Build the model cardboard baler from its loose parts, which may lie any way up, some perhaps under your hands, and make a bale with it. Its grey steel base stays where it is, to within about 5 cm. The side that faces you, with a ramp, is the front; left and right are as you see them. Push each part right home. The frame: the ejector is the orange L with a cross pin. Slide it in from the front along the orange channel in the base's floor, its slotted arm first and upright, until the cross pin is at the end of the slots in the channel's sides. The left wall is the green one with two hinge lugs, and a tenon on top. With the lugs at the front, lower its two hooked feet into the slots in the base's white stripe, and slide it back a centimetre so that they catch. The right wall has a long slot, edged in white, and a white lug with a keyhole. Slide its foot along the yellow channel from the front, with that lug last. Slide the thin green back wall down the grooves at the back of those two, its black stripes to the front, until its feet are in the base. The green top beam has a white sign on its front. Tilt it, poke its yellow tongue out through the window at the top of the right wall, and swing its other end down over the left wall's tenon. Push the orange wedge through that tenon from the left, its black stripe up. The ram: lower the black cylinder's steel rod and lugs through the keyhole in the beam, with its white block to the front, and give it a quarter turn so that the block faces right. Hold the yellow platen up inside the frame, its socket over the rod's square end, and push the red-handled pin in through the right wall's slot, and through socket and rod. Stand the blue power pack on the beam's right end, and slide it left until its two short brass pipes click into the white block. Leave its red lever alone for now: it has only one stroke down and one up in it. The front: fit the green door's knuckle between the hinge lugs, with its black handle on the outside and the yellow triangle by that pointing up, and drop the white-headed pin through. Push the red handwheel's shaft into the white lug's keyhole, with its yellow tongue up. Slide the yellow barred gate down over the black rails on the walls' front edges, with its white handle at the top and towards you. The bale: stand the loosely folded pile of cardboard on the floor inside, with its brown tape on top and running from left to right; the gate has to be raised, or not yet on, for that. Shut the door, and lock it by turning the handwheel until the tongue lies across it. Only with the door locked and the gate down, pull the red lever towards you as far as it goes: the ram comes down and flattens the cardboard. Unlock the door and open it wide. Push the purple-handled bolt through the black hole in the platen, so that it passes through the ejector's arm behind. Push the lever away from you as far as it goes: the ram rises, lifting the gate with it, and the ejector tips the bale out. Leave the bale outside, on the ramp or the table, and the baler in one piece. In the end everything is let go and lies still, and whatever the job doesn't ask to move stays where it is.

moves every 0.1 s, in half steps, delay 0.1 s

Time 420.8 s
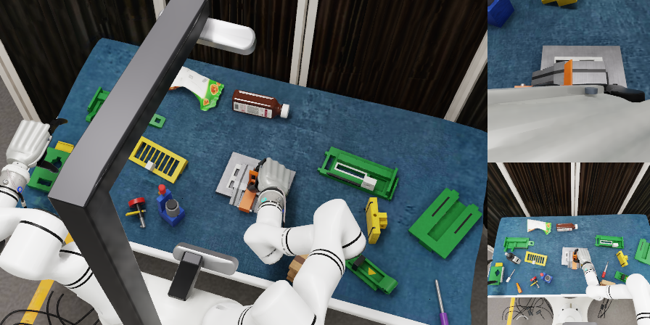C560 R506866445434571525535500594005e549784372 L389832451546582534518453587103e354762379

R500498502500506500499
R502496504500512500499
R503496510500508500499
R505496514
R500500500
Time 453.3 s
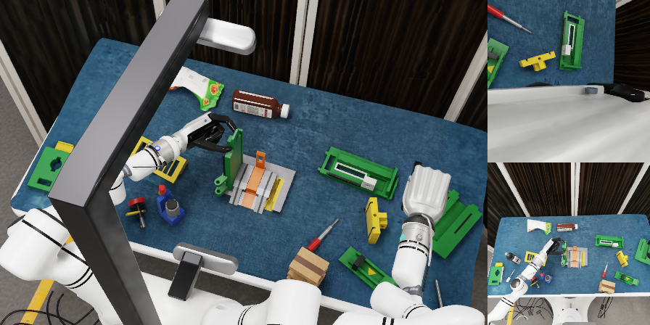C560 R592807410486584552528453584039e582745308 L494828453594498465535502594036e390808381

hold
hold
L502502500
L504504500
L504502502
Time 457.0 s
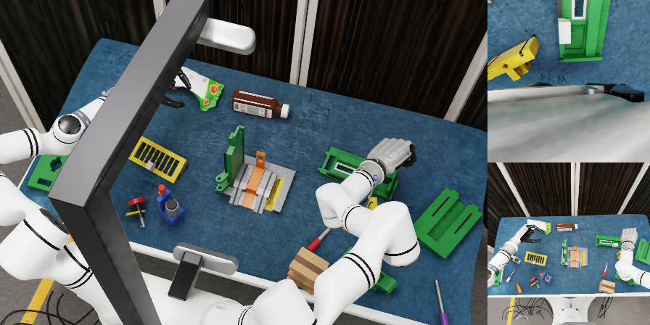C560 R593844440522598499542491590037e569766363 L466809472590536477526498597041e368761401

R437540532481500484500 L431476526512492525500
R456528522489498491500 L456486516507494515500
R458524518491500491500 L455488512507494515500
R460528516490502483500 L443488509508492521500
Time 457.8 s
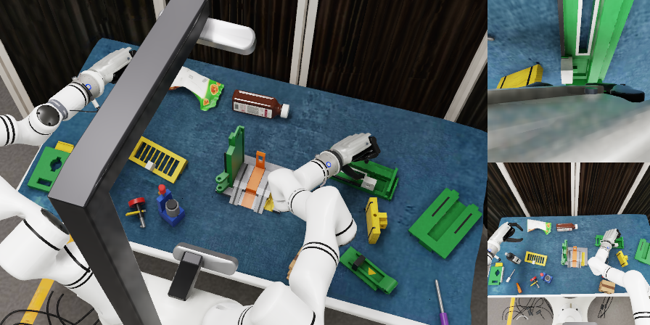C560 R577855448541589482541499591037e544780377 L443802477578562492517492598041e365739396

R490524499497498494500 L436494500510490521500
R502528496 L426498497512486523500
R507524495 L434500496510488521500
R505514494 L436500494510488521500
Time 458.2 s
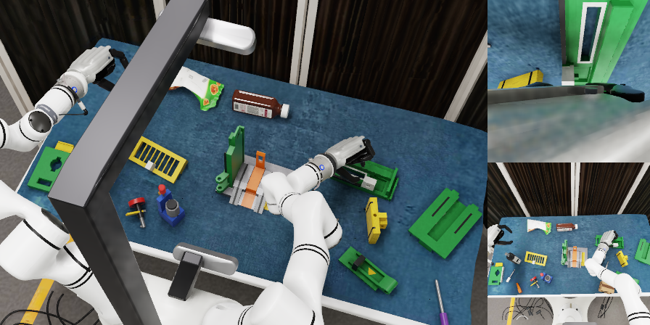C560 R576859448545587480541499591037e538784377 L430801477567574503511486598041e365732392

R500506498 L431502490512488525500
L433504490510488523500
L433506486510490519500
L429508481512490521500
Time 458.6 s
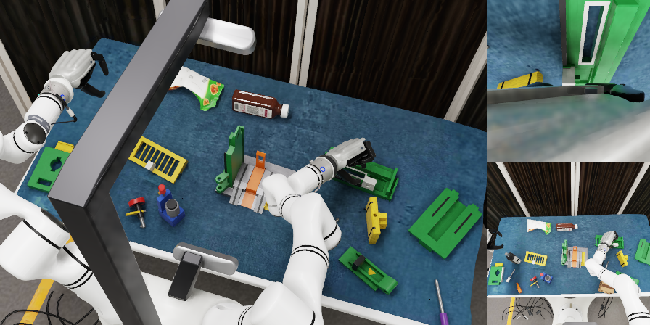C560 R577860448545587480541500591037e538785377 L418801475555582513506480598041e364728389

L424510477510488523500e492494483
L426510475510490519500e492496481
L426512473510492519500
L427516469510492519500
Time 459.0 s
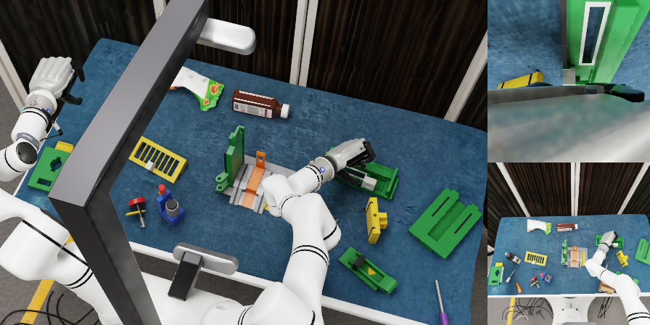C560 R576860448545587480541500591037e538785376 L404802471542588523503473596041e362728385

L454510480507496511500
L454512478505498509500
L442512471507498511500
L427518463507496513500
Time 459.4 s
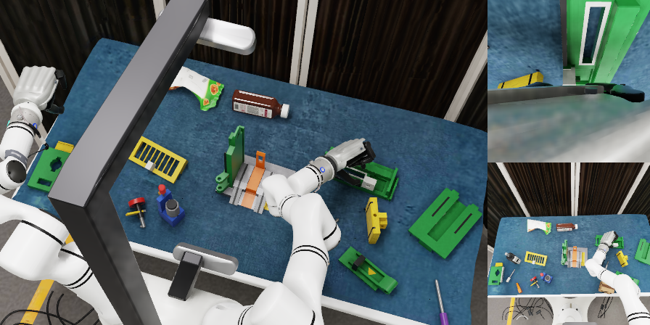C560 R576860448545587480541500591037e538785376 L394804466534589529504468595041e359730380

L452512475505496509500
L458512476505498507500
Re493492505 L460510474508502505500
Re493492505 L454516472505500507500
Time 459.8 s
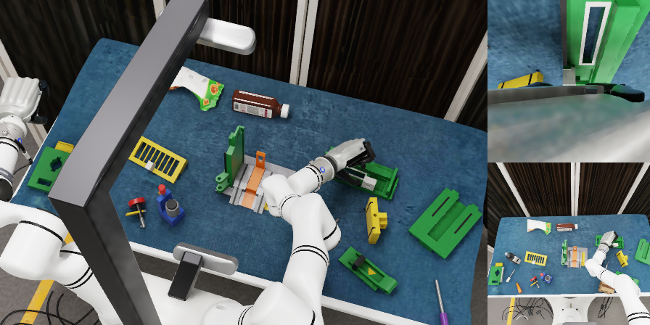C560 R576861447545587480541500591037e538785377 L385806460530590533505464593041e356732374

R500494504 L464512477504500504500
R502494504 L472508481504502502500
R500496502 L479506488
R498496502 L485506491502500504500
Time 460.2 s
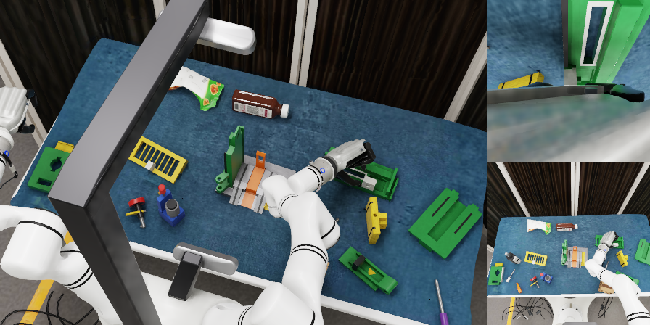C560 R577861447545587480541500591037e537785377 L379808456528589536506461592041e354734370

R500496502 L489506489504500504500
R500496502 L487506487504500504500
R500496502 L487508487504500504500
L485506489504500504500
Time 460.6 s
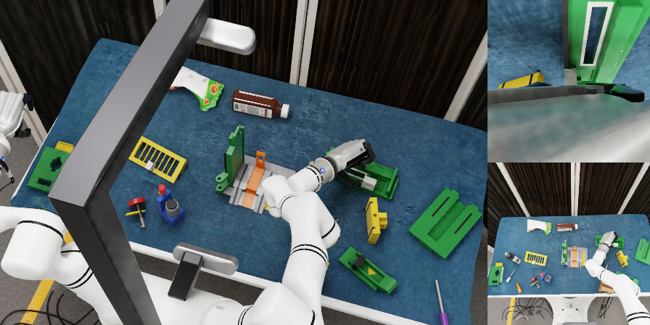C560 R576861447545587480541500591037e537785377 L377809454526589538508459591041e353735368

L485506489504500504500
L489504493
L494504495
hold
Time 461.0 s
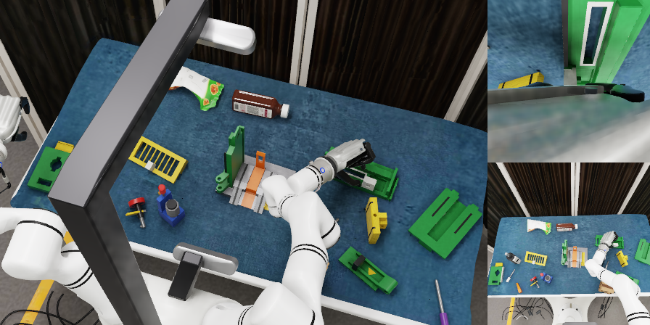C560 R576861447545587480541500591037e537785377 L375809453524589539509458590041e352737367

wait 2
R506512499
R512524495
R515532491
R511530491
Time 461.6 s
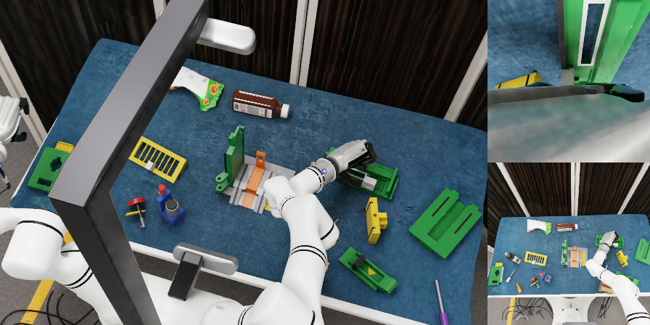C560 R578863447545587481541499591037e537786376 L375809452524589539509458590041e352737367

R509524493
R507520493
R507518493
R507516495
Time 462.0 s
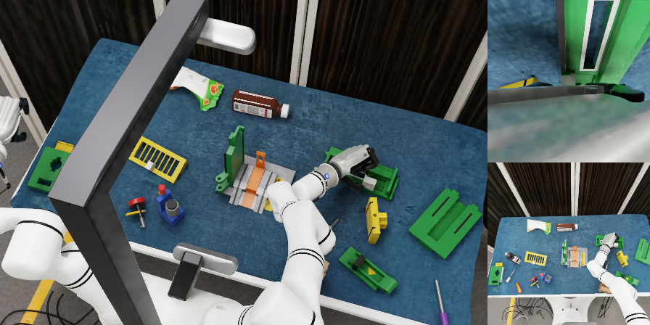C560 R580866446545587481541499591037e535790375 L375810452524589539509458590041e352737367

R507518495
R507518495
R505514494
R502508496498500500465
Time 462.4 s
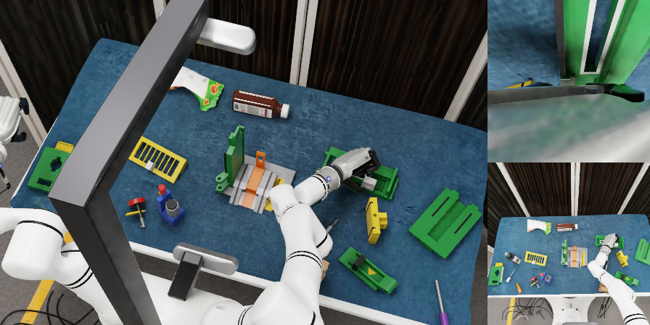C560 R581869446545587480541499591037e534792374 L375810452524589539509458590041e352737367

R500504496498500500465
R498502496498500500487
R498504498498500500487
R498504498498500500487
